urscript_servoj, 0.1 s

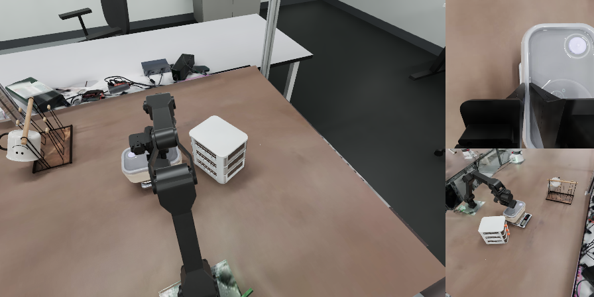R joints -7 123 107 -75 -24 -91, 418 21 114, 4 40 -92, 99 -10 0, 5. Camera -120 -1 736, 62 -26 -74, -39 -92 0
servoj([-0.1135, 2.1383, 1.8685, -1.3084, -0.4128, -1.5813])
rq_move(241)

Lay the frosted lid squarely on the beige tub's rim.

servoj([-0.1146, 2.1417, 1.8633, -1.3002, -0.4123, -1.5810])
rq_move(252)
